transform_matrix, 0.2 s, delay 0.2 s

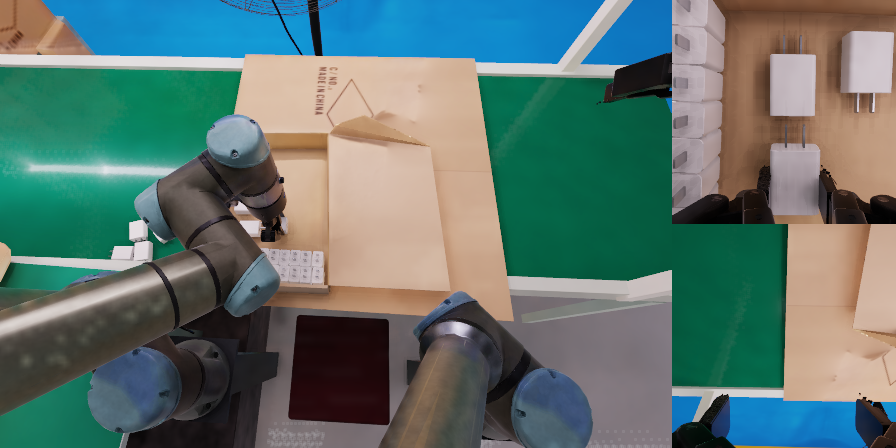R 378 -362 427, 51 -1 -86, 0 100 -1, 87. L 324 147 75, 0 0 -100, 100 4 0, 34. Camera 70 -8 750, 36 4 -93, 5 -100 -2
right matrix: -0.862 -0.005 0.507 0.378 -0.010 1.000 -0.008 -0.362 -0.507 -0.012 -0.862 0.427; gripper: 0.087
left matrix: -0.039 0.999 0.002 0.324 0.999 0.039 -0.001 0.147 -0.002 0.002 -1.000 0.075; gripper: 0.034

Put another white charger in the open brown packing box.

right gripper: 0.088
left matrix: -0.037 0.999 0.001 0.324 0.999 0.037 -0.001 0.147 -0.001 0.001 -1.000 0.060; gripper: 0.000
